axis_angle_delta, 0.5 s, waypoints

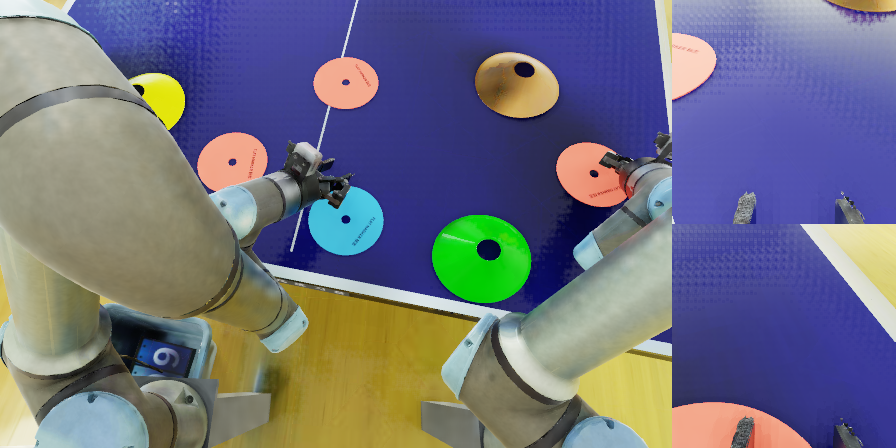R 529 -571 15, 63 -34 -69, -50 -87 -2, 45. L 480 29 42, 61 -50 -62, -63 -78 0, 45. Camera 79 -2 756, 37 4 -93, 4 -100 -2

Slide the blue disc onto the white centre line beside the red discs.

right position: 0.0 0.1 -0.2; rotation: 0.56 0.82 0.13 0.3; gripper: 4.5
left position: -13.2 -2.3 -1.3; rotation: -0.05 -0.13 -0.99 22.6; gripper: 4.5
